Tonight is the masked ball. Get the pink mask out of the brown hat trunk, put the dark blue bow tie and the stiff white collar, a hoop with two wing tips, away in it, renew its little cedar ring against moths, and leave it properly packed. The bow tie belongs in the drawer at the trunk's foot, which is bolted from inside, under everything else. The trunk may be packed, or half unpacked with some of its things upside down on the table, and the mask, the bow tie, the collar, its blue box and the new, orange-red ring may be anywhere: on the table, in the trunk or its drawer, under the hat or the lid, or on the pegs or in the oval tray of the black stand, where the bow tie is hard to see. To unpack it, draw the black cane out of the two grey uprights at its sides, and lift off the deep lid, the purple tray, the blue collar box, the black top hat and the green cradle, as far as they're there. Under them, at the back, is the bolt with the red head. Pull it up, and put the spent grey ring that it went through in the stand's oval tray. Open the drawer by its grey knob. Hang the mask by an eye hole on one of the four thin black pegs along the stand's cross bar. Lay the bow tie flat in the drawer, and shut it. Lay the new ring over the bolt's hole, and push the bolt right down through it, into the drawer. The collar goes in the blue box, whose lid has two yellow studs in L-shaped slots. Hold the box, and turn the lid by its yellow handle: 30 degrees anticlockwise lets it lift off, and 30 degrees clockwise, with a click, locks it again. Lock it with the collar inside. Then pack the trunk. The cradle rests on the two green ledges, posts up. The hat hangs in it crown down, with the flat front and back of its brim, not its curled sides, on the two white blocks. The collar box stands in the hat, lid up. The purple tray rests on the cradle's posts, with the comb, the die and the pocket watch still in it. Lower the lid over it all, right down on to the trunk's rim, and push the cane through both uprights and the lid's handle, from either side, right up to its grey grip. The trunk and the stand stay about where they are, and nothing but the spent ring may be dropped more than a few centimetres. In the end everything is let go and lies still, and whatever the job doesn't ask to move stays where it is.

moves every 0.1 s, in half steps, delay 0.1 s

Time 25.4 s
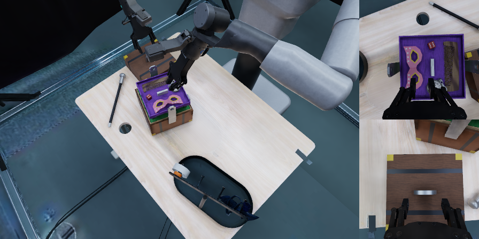C563 R470692427530587460420500440057e485604518 L491670366458589482465502594022e585615332

L479516510
L483514511501496499500
L489512509e480474506
L490510507503498497500e482468502
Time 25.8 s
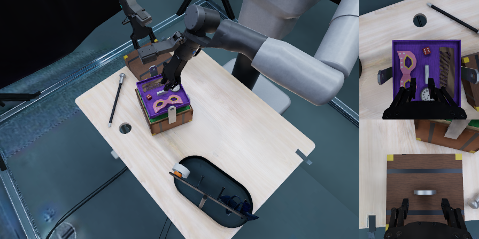C563 R470692427530587460420500440057e485604518 L488673369459590483463500593022e581613334

L490506499
L490506502
L492508506501498499500
L492508506e485488507
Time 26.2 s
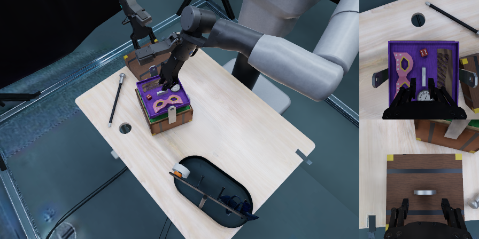C563 R470692427530587460420500440057e485604518 L486674369460590483462501592022e578610335

L496506504e490486504
hold
hold
hold
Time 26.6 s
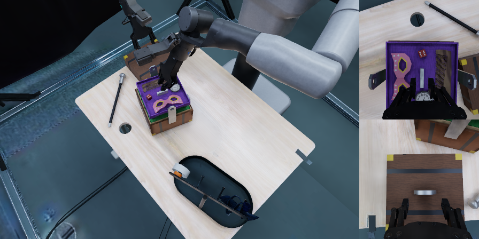C563 R470692427530587460420500440057e485604518 L485675369461590483462500592022e577609335

hold
L496518501
L496532501499500499500
L499538501
L499522501
L500518500
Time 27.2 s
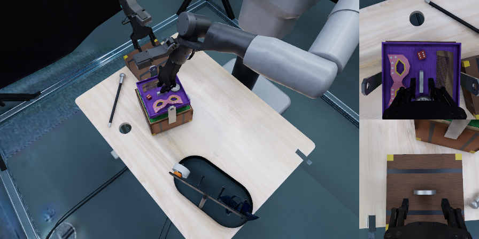C563 R470692427530587460420500440057e485604518 L484680370461591483462501592022e576610336

L500518500
L501522501
L501514501
L501514501
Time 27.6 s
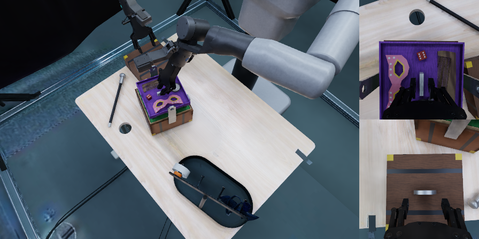C563 R470692427530587460420500440057e485604518 L484683370461591483462501592022e576612337

L500514500
L503518500
L500514500
L500508500501500499478
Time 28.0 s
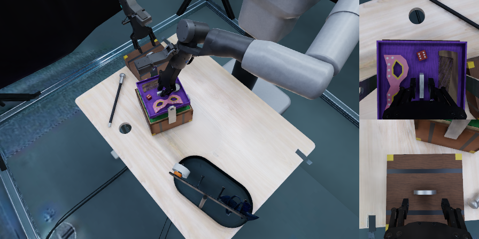C563 R470692427530587460420500440057e485604518 L484686370461591483461501592016e576613337

L500502500500500500478
L501502501500500500489
L501500501500500500494
L501500501500500500494
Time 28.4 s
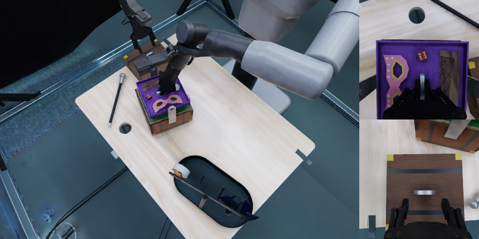C563 R470692427530587460420500440057e485604518 L484686370462591483461501592007e576612337

L501502501500500500494
L501502501
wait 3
L503480500
L503458500
L523456508
L548468519
L550484521
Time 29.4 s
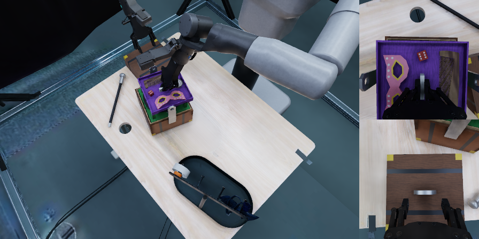C563 R470692427530587460420500440057e485604518 L490680372462591483461501592007e578611335

L550488521
L560488522
L557490525e520480483
L557492525e515474484
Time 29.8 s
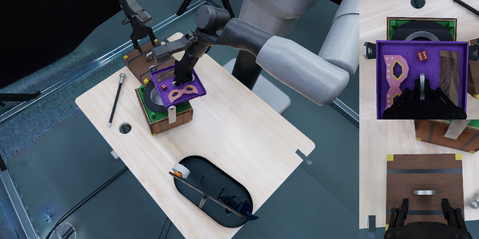C563 R470692427530587460420500440057e485604518 L501678377462591483461500592007e583610332

L561488521
L543492514
L523498503
L515500493e504470493
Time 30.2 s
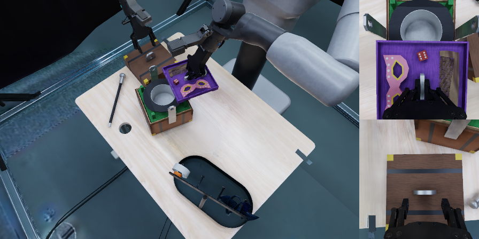C563 R470692427530587460420500440057e485604518 L510677380462591484461500592007e587607329

L531508471499496499494e524468481
L539510449497492500494
L549516442500490500494
L534510463500494500494
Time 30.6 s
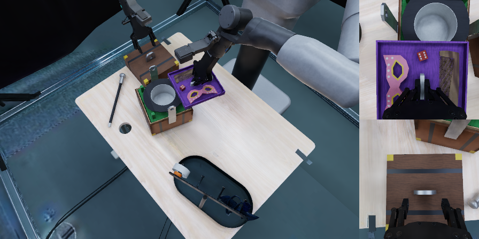C563 R470692427530587460420500440057e485604518 L516679372462591481458501591007e593604326

L535512464500494500494
L541514456500492500494e551482483
L552518444500490500494e562482482
L532508461499494501494
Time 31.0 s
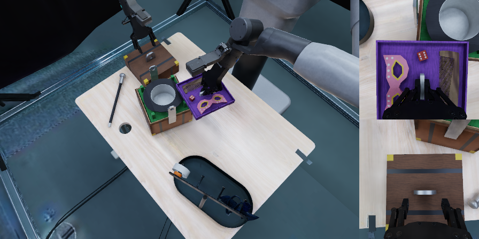C563 R470692427530587460420500440057e485604518 L524682364463591480453501588007e603603322

L534510463499494499494
L541512456500492500494
L550516443500490500494
L535512464500494500494
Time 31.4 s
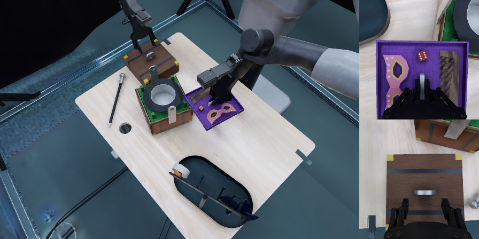C563 R470692427530587460420500440057e485604518 L532685355464591478449501586007e614602321

L535512464500494500494
L543514456500492500494
L553518443499490499494
L535512464500494497494
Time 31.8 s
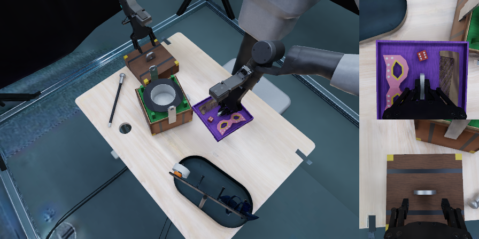C563 R470692427530587460420500440057e485604518 L539688346465590475444501583007e625601321

L536514466501494499494
L541516456500492500494
L555520444499488499494
L534514466500494500494
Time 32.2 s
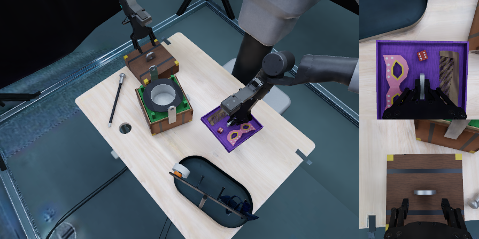C563 R470692427530587460420500440057e485604518 L547691338466590474440501580007e635600322

L534516466500492500494
L541520456500490500494
L553526446500488500494
L535518464500492500494
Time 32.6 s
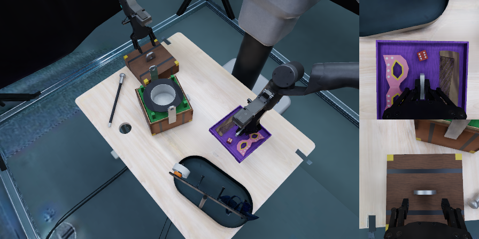C563 R470692427530587460420500440057e485604518 L554694330467590472436500577007e644600324

L536520466500492497494
L541526459500490500494
L553532446499486499494
L536522466500490497494
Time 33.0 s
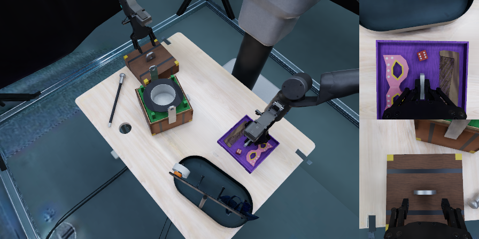C563 R470692427530587460420500440057e485604518 L562699323469590470431500572007e650599327

L534522466500492500494
L539528460500490500494
L550534451499486499494
L534524466500492500494
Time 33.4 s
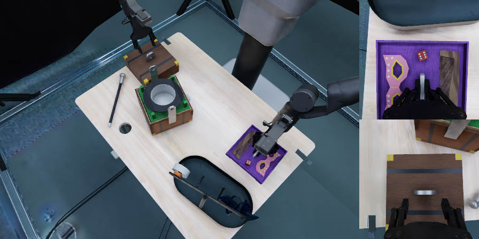C563 R470692427530587460420500440057e485604518 L570705315471590468426500567007e654599329

L525526477500494500494
L518528481
L517530486500496497494
L511524489
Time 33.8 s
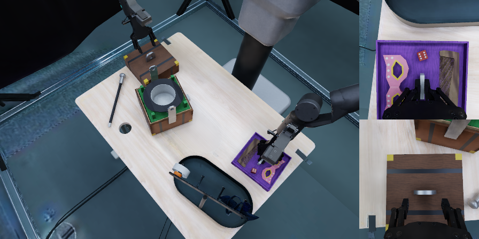C563 R470692427530587460420500440057e485604518 L574710312473590467424501565007e655600329

L507518490500498500494e501512501
L506512491e504512504
L504512496
L503514497
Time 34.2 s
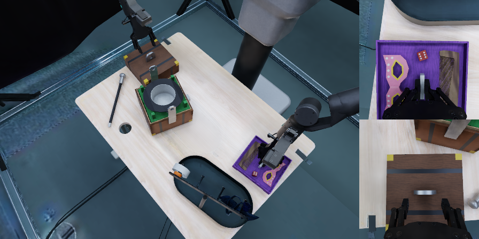C563 R470692427530587460420500440057e485604518 L575713311473591467423501564007e654601329

L499514499
L499514499
L499510499
L500504497500498500515
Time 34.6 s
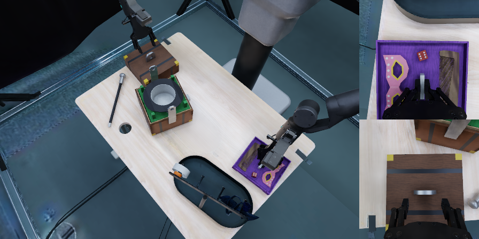C563 R470692427530587460420500440057e485604518 L575716311473591467423501564007e653602329

L500500497500498500515
L499500499500500500512
hold
hold
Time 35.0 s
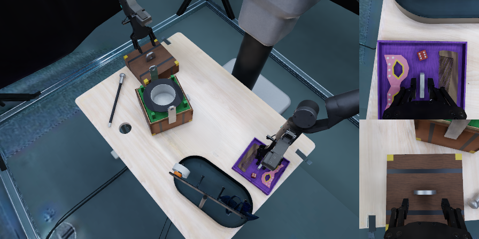C563 R470692427530587460420500440057e485604518 L575716311473591467423500564020e653602329

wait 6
R524492484503502503500 L500488500
R548482468503506506500 L500480500
R565476460500504508500 L501474499
R545482474500502506500 L503482500
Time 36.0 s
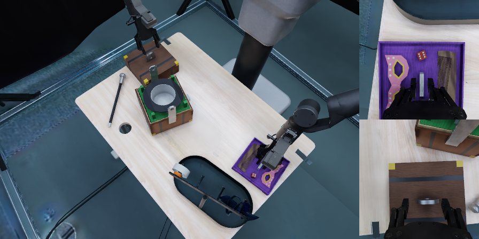C563 R477689422525589461418498443057e485604518 L575713311473591467423501564020e655601329

R546482473501502504493 L501476499
R551482466501506507493 L501466501
R566476458500504508495 L499458499
R546484473500502506500 L499472499
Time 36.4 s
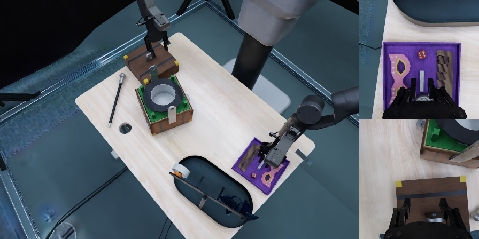C563 R486686416519590461416495446051e485604517 L575707311473591467423501564020e657600331

R544484467500504503500 L499488499
R545484457500508503500
R556480449497504503500
R545486443497504500495
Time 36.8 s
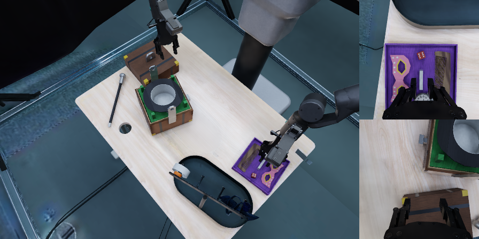C563 R495683408515591460414492450051e482607512 L575706311473591467423501564020e658599331

R539490437497506497495e485546449
R532492439494508497500e488546452
R521496436493508493500
R511500432493506490500
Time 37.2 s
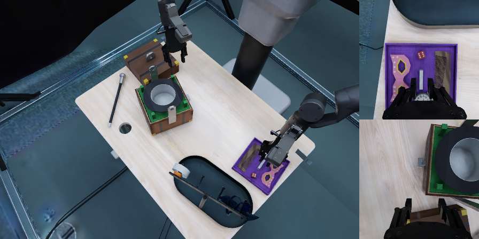C563 R501681396515589456411493455047e480614503 L575706311473591467423501564020e658599331

R504500431493508490500
R502502455496506493500
R500504463496504493500
R500504463496504493500
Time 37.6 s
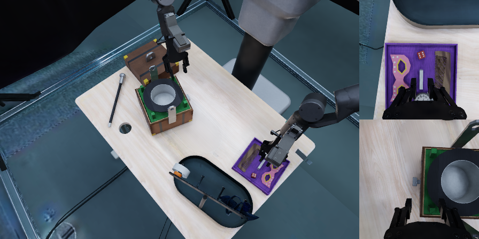C563 R502681384519585452409497459047e479620495 L575706311473591467423501564020e658599331

R500502463494504494500
R501502470496502496500
R501502476499502496500
R501502482
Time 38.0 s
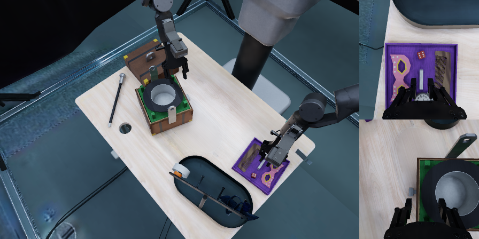C563 R502681378521584449408498460047e479621491 L575706311473591467423501564020e658599331

R498502484497502497500e494492489
R498500487e494490492
R498502490500502500500
R500502489500502497500
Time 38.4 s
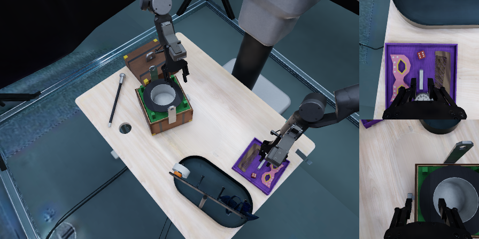C563 R502681375521583448408499461047e478621489 L575706311473591467423501564020e658599331

R500502489
R499502493
R501500496
hold
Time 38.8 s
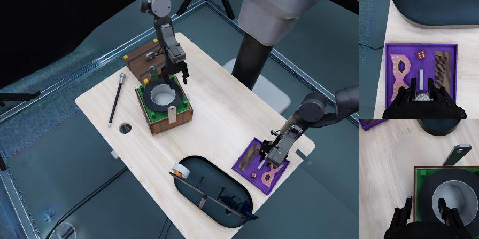C563 R502681374522582448408500462047e478622487 L575706311473591467423501564020e658599331

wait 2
R501518499
R500534497
R501542501
R500526503
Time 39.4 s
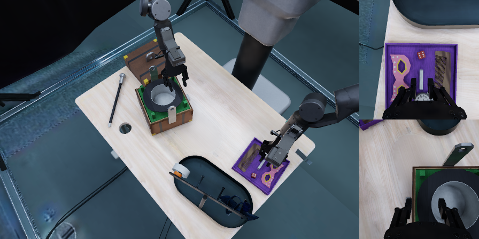C563 R501686373522582447408500462047e478623487 L575706311473591467423501564020e658599331

R500520503
R501520501
R503522503
R503516503
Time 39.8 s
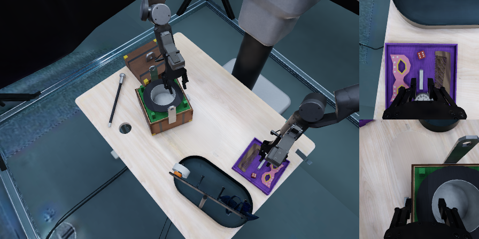C563 R501689373522582447408500462047e479624487 L575706311473591467423501564020e658599331

R501516501
R501516501
R503518503
R503518503
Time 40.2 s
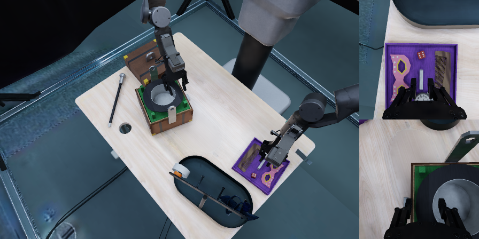C563 R501691373522582447408500462047e479625487 L575706311473591467423501564020e658599331

R503514503
R501508501500500500460
R501504501500500500460
R500504503500500500466
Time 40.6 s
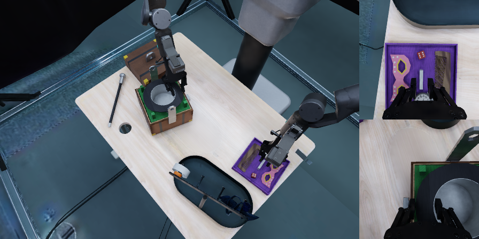C563 R501692373522582447408500462031e479625487 L575706311473591467423501564020e658599331

R500504503500500500470
R500504503500500500470
R500504503500500500470
R500504503
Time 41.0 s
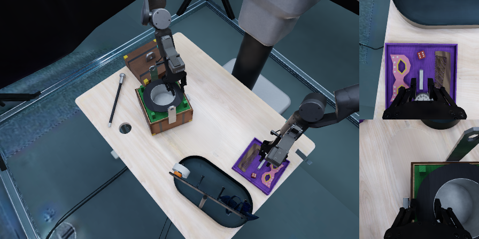C563 R501692373522582447408500462031e479625487 L575706311473591467423501564020e658599331

R501504504
R501504504
R501504504
R501504501
R501504501
R501504501
R501504501
R501492501
R503478500
R501458499
R499444496
